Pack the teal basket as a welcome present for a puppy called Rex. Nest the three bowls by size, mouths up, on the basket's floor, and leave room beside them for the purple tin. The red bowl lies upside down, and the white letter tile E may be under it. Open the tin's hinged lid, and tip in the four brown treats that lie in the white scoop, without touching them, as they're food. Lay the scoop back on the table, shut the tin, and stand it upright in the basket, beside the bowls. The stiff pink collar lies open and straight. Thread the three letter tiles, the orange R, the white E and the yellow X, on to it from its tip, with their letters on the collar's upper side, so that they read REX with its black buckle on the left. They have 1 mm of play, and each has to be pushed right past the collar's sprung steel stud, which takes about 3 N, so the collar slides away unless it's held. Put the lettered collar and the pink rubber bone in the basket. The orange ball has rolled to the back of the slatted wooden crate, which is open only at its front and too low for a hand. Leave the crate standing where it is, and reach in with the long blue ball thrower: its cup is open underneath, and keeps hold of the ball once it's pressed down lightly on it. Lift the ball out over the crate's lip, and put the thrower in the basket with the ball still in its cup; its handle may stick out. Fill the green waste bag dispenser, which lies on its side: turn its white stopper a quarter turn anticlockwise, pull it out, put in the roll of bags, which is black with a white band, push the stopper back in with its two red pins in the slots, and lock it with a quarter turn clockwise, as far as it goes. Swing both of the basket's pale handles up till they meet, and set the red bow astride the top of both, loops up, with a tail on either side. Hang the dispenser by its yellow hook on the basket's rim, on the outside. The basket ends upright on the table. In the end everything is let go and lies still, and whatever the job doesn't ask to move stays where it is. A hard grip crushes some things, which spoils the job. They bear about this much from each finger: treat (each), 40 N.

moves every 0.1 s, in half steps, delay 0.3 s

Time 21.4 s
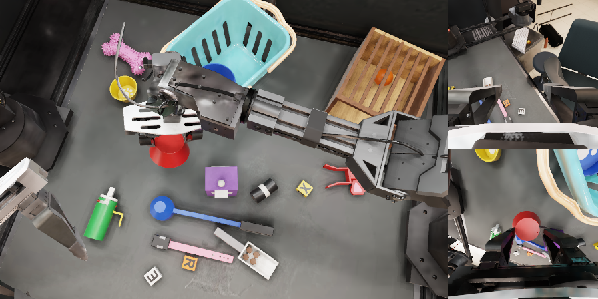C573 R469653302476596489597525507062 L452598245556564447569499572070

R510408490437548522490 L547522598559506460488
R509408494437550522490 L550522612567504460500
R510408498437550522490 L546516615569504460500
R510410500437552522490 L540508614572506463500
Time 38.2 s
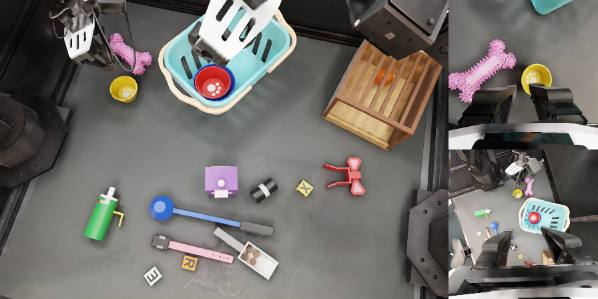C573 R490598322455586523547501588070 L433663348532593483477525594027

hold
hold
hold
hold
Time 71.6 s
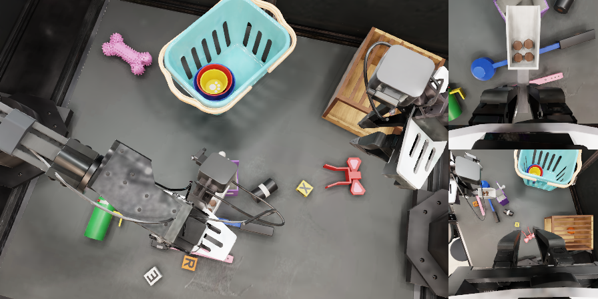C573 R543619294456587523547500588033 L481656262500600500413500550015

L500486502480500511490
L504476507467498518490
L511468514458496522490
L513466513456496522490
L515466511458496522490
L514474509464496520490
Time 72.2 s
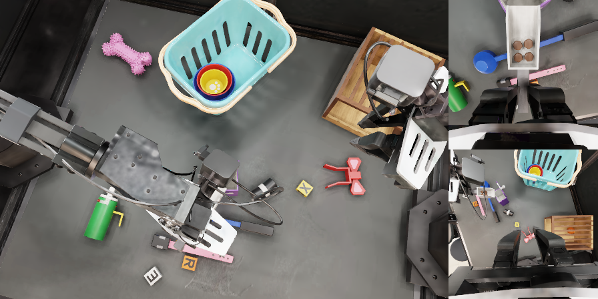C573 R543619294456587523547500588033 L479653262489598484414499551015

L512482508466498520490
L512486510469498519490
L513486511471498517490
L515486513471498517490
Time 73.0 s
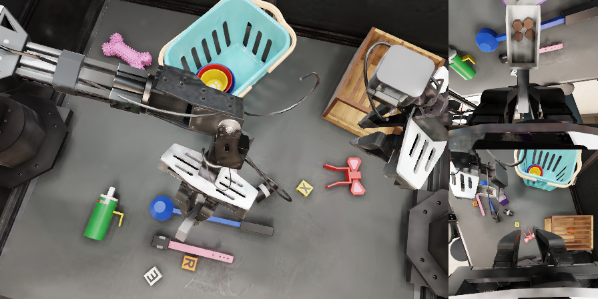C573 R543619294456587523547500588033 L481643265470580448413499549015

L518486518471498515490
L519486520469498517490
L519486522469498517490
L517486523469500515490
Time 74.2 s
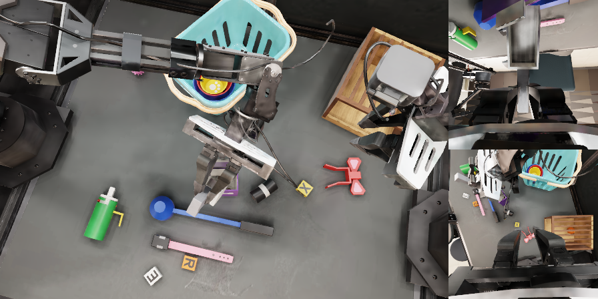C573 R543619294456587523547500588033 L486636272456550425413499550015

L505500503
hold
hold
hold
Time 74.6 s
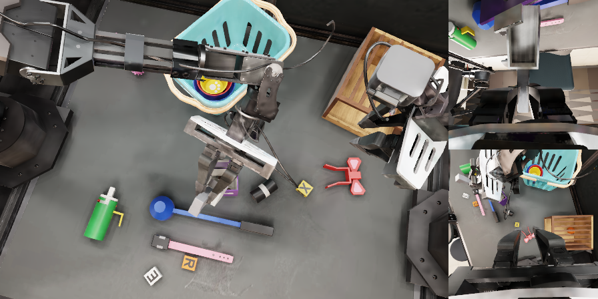C573 R543619294456587523547500588033 L486637272457548424413499549015

hold
L496506491516500490490
L490514482531500483490
L478516466555502469490
L470514449569504460490
L468500450570504458490
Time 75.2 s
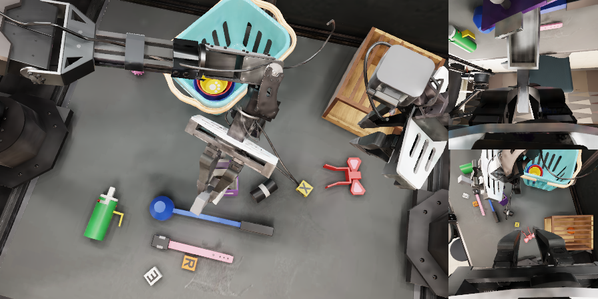C573 R543619294456587523547500588033 L487639273460555427412499548015

L472488457565504461490
L480454476545502473490
L490426490527500482490
L492422510516490490490
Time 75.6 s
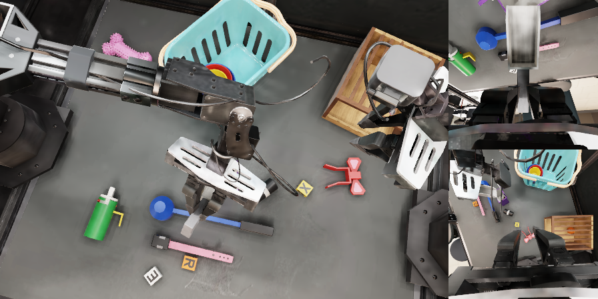C573 R543619294456587523547500588033 L482640264475587457413499549015

L492426520513482495490
L484470540518464500490
L481508560523448501490
L467554579527436502490
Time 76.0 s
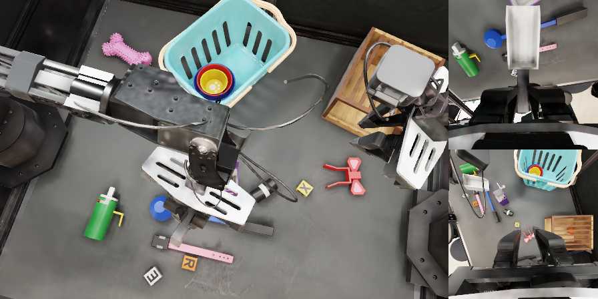C573 R543619294456587523547500588033 L480630264481593468411497545015

L457582592531430503490
L441594595529430502490
L431594593529436500490
L422592589526442498490
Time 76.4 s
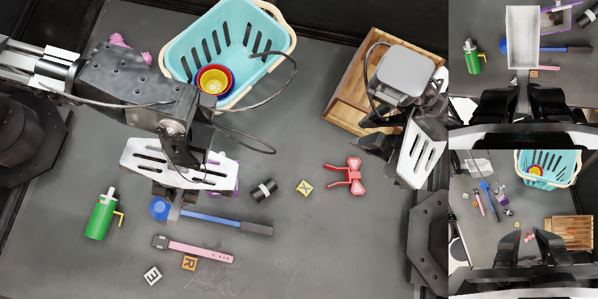C573 R543619294456587523547500588033 L475636275489597477401490508015

L417590586526448498490
L402594585524448497490
L388600587524448497490
L407592568518462498490
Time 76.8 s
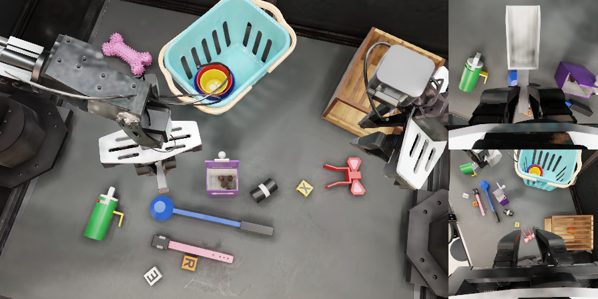C573 R543619294456587523547500588033 L463652290496599488405493469015

L431582548514474499490
L459566528508488500490
L477554515505496503490
L486544509
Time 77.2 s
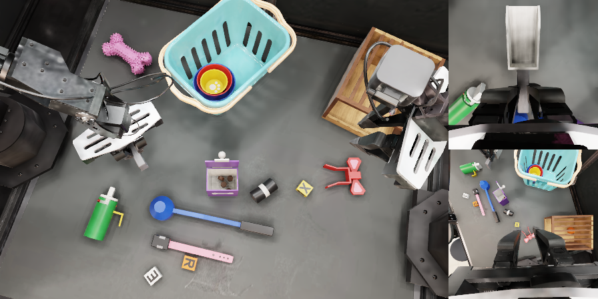C573 R543619294456587523547500588033 L448666301501600498417500444015

L485538507503500505490
L487532507
L485532505503500505490
L485524505503500505490
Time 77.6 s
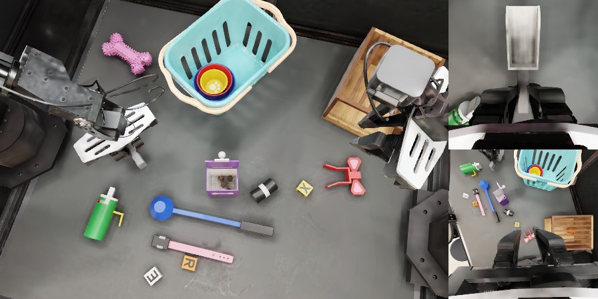C573 R543619294456587523547500588033 L447672302503600499418501443015

L483520508503500505490
L485516507503502505490
L485516505503500505490
L485514505503500505490
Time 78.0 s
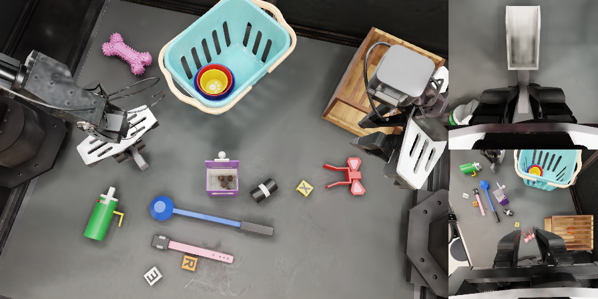C573 R543619294456587523547500588033 L447674302503600499418502443015

L485514505501500506490
L487510505
L493506504
L497504503
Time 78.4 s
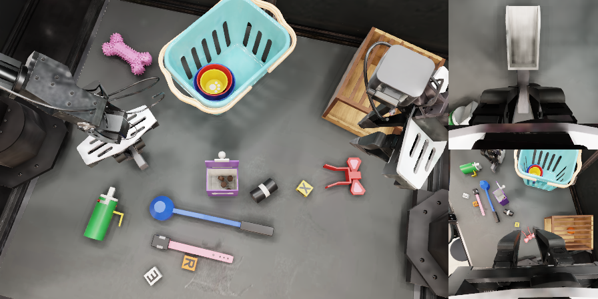C573 R543619294456587523547500588033 L446675303502600500418501442015

L496504501
L496502501
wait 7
R480498502500484492500 L498502500500502502514
R460496503498468484500 L498502502500500502513
R434494509499446476500 L498460500500500500509
R418494510496432472500 L502418500
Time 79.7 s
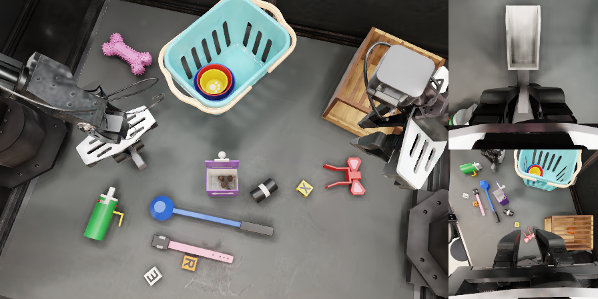C573 R543619294457587522544499590033 L446676303501600500418501443017

R410500512492424475500 L508428498
R409506514489422480500 L513458495
R411512514487422487500 L513480495
R415518513486422491500 L513486495
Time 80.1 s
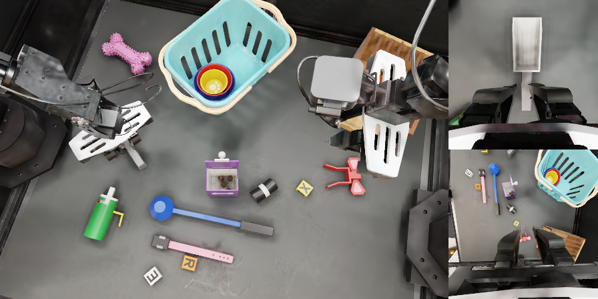C573 R529619295467594505503496600033 L444669304498600500418499442026

R421524512483422496500 L515486495
R425528511482420500500 L515486495
R430534509479420507500 L509492496
R436538508477420509500 L505496497
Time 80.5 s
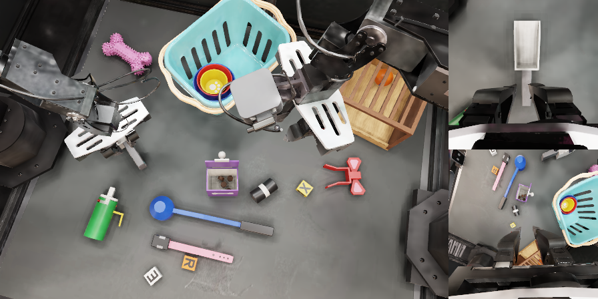C573 R514625297479596483453505588033 L444667304499600500418499442026

R443542509477422515500 L503496497
R450544505473424518500
R458546505472426523500
R466548505471426527500
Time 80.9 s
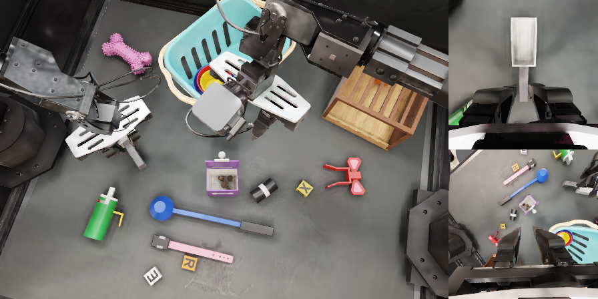C573 R502635299491592463415512551033 L445666303500600500418500442026

R478534503477444524500
R488518501482460518500
R494498501490480510500
R498484502495492507500
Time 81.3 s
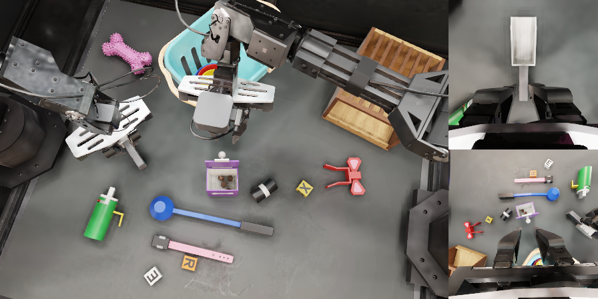C573 R495648300500584446400505507033 L445666303501600500418500442026

R500474502499498506500
R502474502
R502476502
R502476502
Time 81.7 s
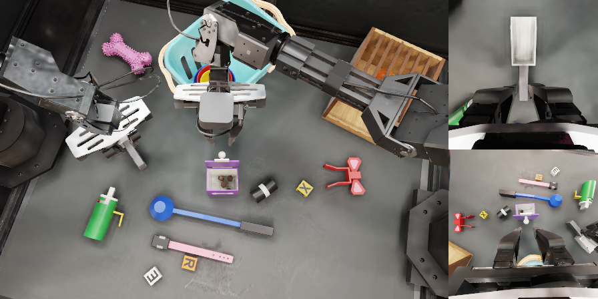C573 R494650300502582442400502498033 L445666303501600500418500442026

R502478502
R502478500
R500482502
R500490500
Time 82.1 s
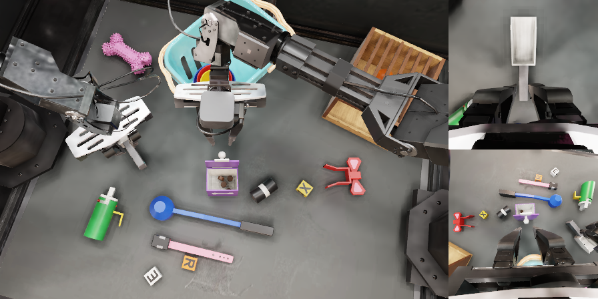C573 R494650300502581442400501498033 L445666303501600500418500442026

R500496500
R500496500
hold
hold
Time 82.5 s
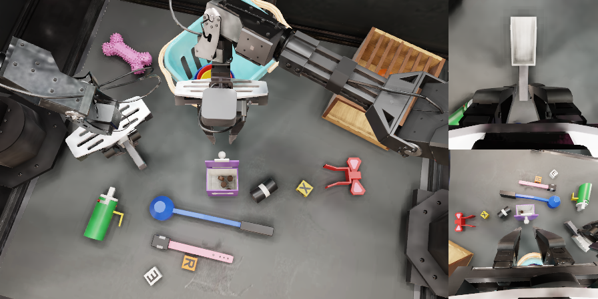C573 R494648300501582442400500498033 L445666303501600500418500442026

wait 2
R499522486
R500540471
R499542469
R500532471
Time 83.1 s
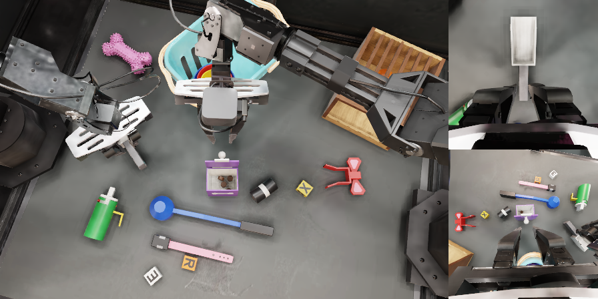C573 R494648300500582442400499498033 L445666303501600500418500442026

R498524474
R499522476
R500516480
R500510484
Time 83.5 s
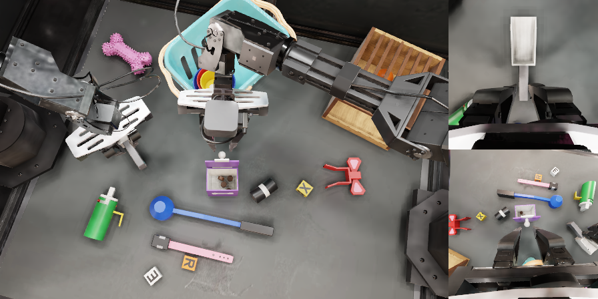C573 R494653298499582442400499500033 L445666303501600500418500442026

R499504486
R499504488
R499504488
R499504488
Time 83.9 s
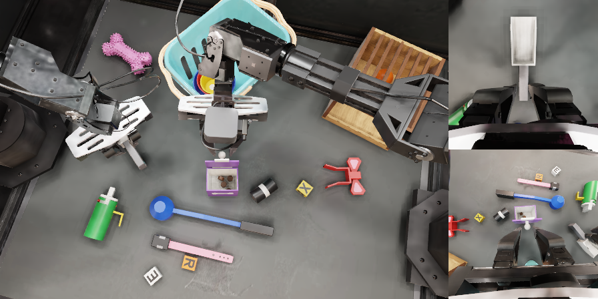C573 R494655297499582442400499500033 L445666303501600500418500443026

R500502490
R501502496
hold
hold
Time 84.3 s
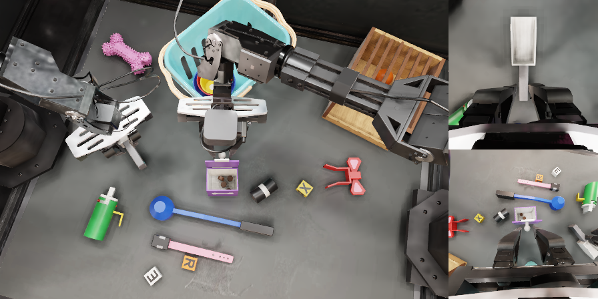C573 R494655295500582442400499499033 L445666303501600500418500443026

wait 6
R500500498500500500466
R500500500500500500466
R500502500500500498481
R500500500500500500488
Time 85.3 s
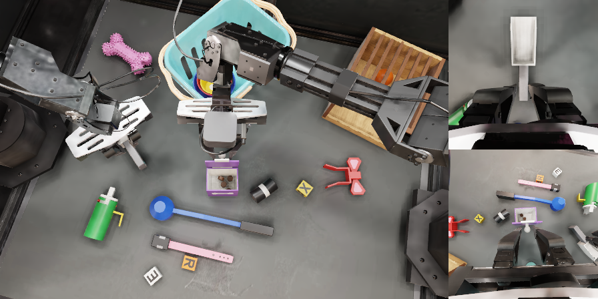C573 R494655295500582442400499499019 L445666303501600500418500443026

R498500500500500500488
R498500500500500500488
hold
hold
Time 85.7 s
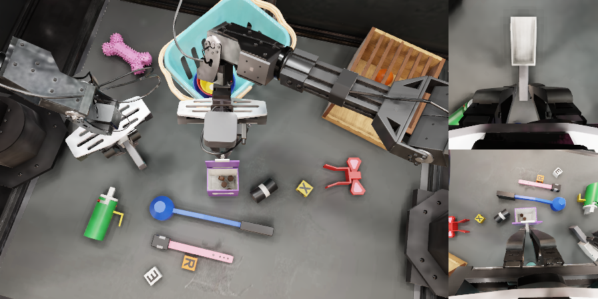C573 R495655295501582442400500498013 L445666303501600500418500443026

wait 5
R500502498510502500490
R501502496520502500490
R501500487533500499490
R503498485543500499490
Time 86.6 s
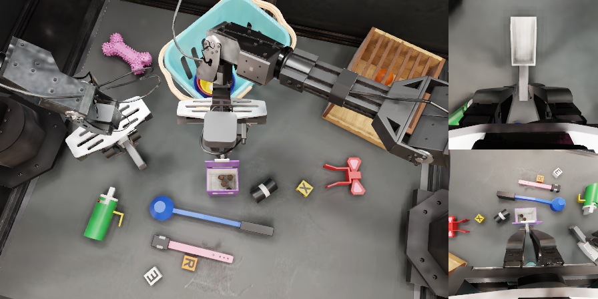C573 R494655295501582443400500498013 L445666303501600500418500443026

R505498485547500500490
R505500485549500499490
R505500485549500501490
R505502487549498501490
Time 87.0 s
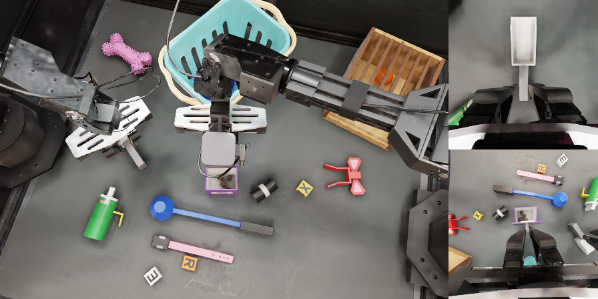C573 R494655293500593464400500499013 L445666303501600500418500443026

R506504488549498501490
R506504488549498499490
R504504491549498499490
R506506490549498499490
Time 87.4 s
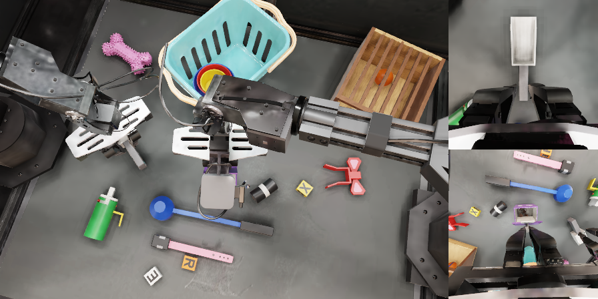C573 R494655291500600493400500499013 L445666303501600500418500443026

R506506490549498501490
R506508492549496499490
R505508493549496499490
R505508493551496499490
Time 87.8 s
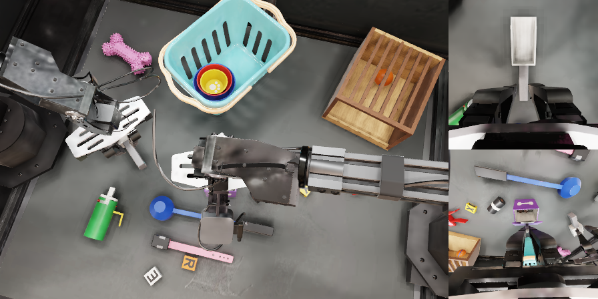C573 R494655288500598522400500501013 L445666303501600500418500443026

R505510495551496499490
R505516497551496497490
R506518499552496494490
R506520499552496494490
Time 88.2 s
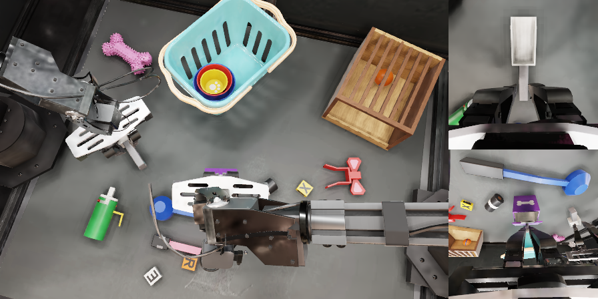C573 R494655286498587549400498500013 L445666303501600500418500443026

R504518501552496494490
R504520501550496495490
R506520501542496495490
R504514501532496495490
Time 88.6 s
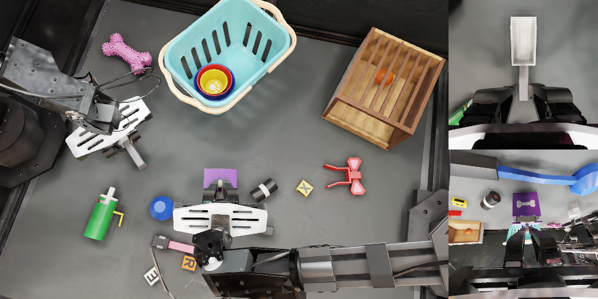C573 R494657285499569572400498500013 L445666303501600500418500443026

R505512505520496496490
R505508505509498496490
R506508507505498497490
R506510507503498495490
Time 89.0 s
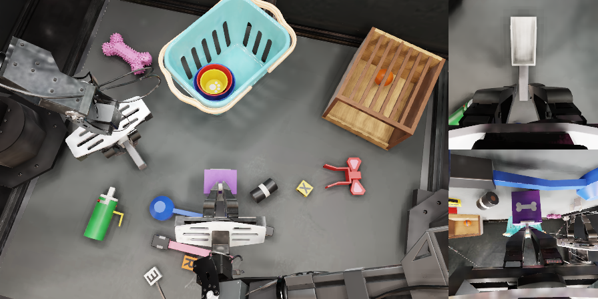C573 R494659284499554584400498499013 L445666303501600500418500443026

R506510509
R506508507
R506508507
R505508505
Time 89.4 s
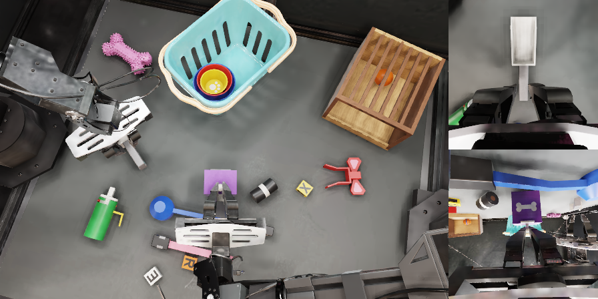C573 R494659284498554584400498499013 L445666303501600500418500443026

R503508503
R502508502
R502506502
R502506502
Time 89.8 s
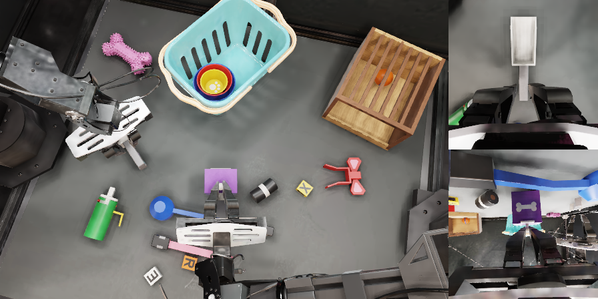C573 R494659284498552585400499498013 L445666303501600500418500443026

R502506500
R502506502
R502504502
R502506500
R502506502
R504506501
R502506502
R502506502500502498522
R504506501500502498522
R502502500500500500516
R498494500
R496494501
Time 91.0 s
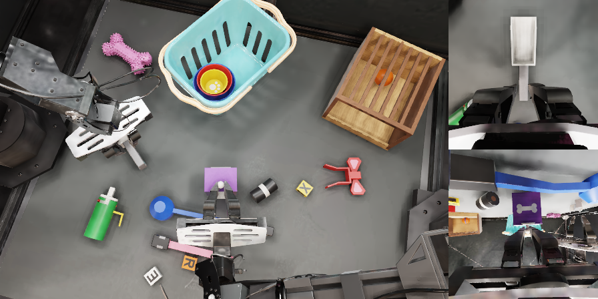C573 R494660284499552585400501499032 L445666303501600500418500443026

R498494500
R498494500
R498494502
R498496500
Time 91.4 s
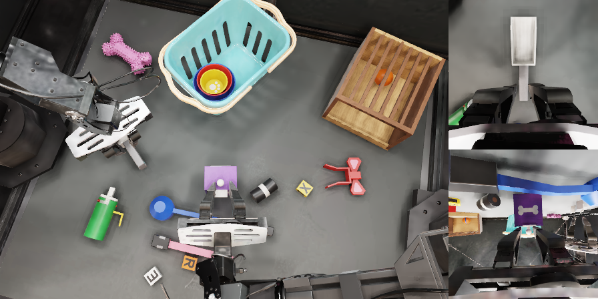C573 R494660284499552585400501498033 L445666303501600500418500443026

R498494500
R500494500
R498496500
hold
R501486485498502502538
R502476473498504502538
R514462480485526516524
R520450489470546529505
R526442505460562542500
R527444519455572545500
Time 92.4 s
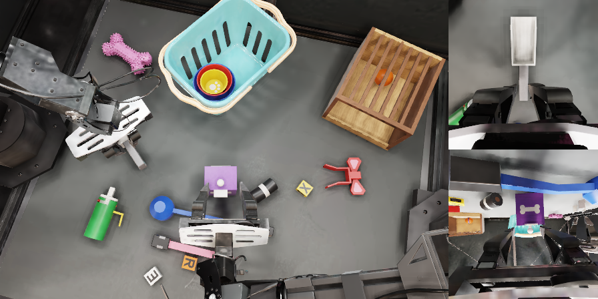C573 R497659283503555583400499504070 L445666303501600500418500443026

R522454518455574545500
R515464511456570543500
R507484503456566541500
R500496500456566541500
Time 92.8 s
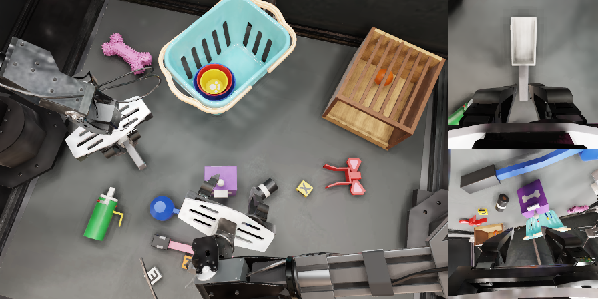C573 R502651284517577562413482547070 L445666303501600500418500443026

R493514497458568542500
R487524497458570542500
R485530497459570538500
R483530498460572533500
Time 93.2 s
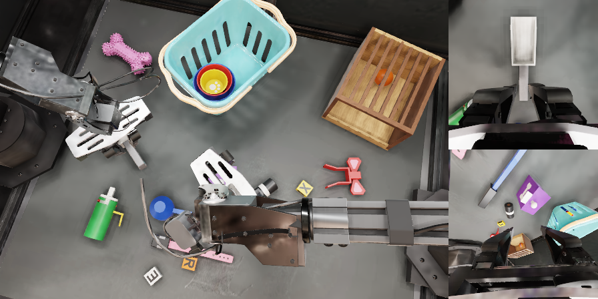C573 R504651285517593532446482582070 L445666303501600500418500443026

R483518498471558525500
R485510497480542519500
R489502496488520511500
R490498494495508507500
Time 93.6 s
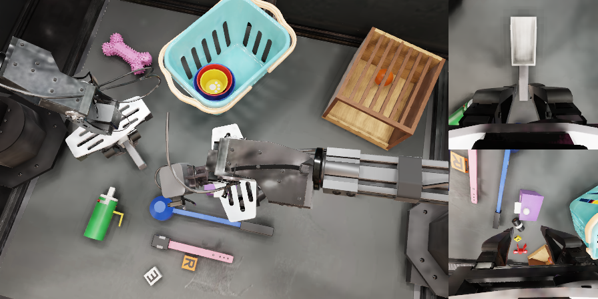C573 R502656286505600505489495599070 L445666303501600500418500443026

R495496495
R494496499
R496496499
R493496497
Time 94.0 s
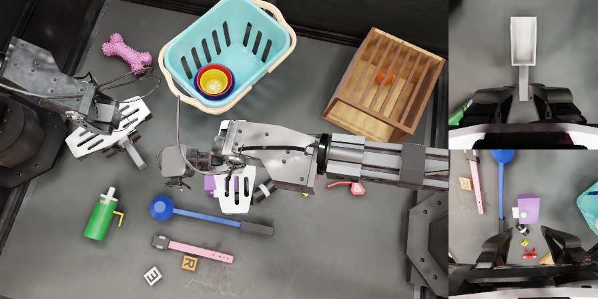C573 R501657285501600500498500600070 L445666303501600500418500443026

R495496497
R498498498
hold
hold
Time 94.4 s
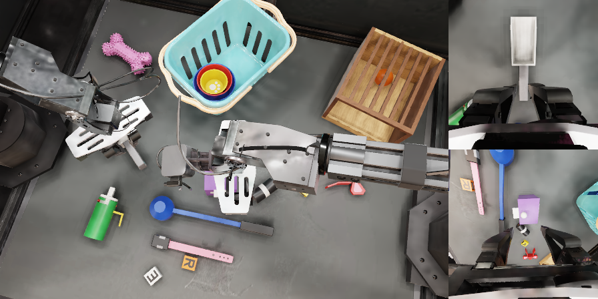C573 R501657285500600500499500600070 L445666303501600500418500443026

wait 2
R497516503
R494534508
R495544505
R503554503
R507554503497500495500
R505552503
R509540502497500495500
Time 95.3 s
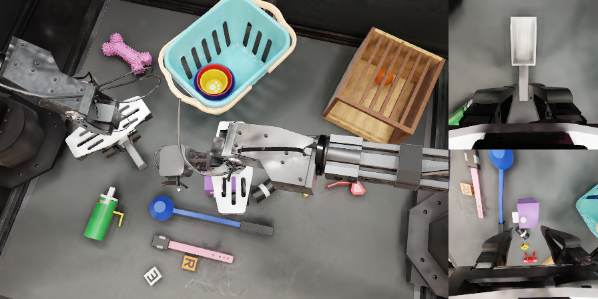C573 R499660285498600501499499600070 L445666303501600500418500443026

R506528501
R508522500
R508520500
R507520503
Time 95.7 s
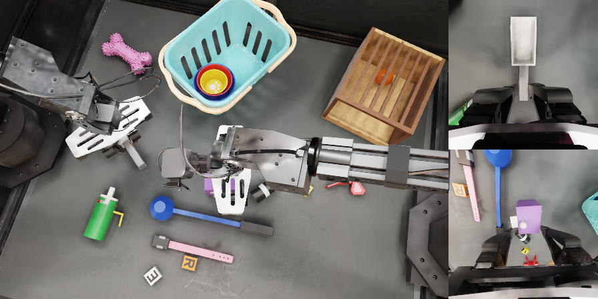C573 R499664285498600500499500600070 L445666303501600500418500443026

R507520503
R507516503
R502508502
R502504500
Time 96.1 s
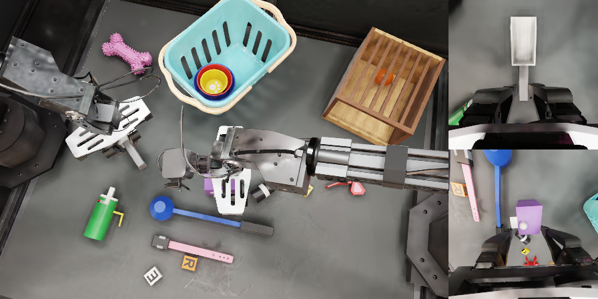C573 R499666286499600499499501600070 L445666303501600500418500443026

hold
hold
hold
hold
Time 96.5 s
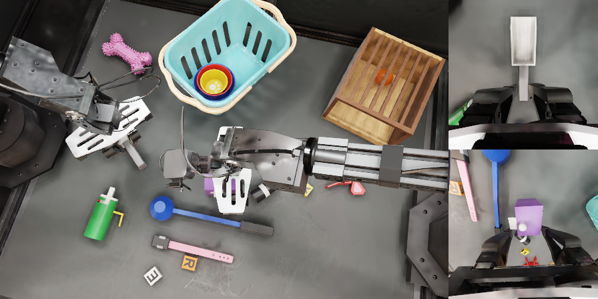C573 R500667286500600499499501600070 L445666303501600500418500443026

hold
R500500500500500500460
R500500500500500500460
R498500500500500500460
R500500500500500500460
R500500500500500500460
R500500500500500500460
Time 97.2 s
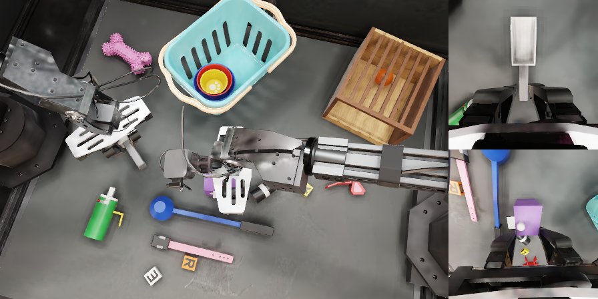C573 R500667286500600499499501600049 L445666303501600500418500443026

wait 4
R500468500
R500438500
R489396515501504504490
R472364531504508509490
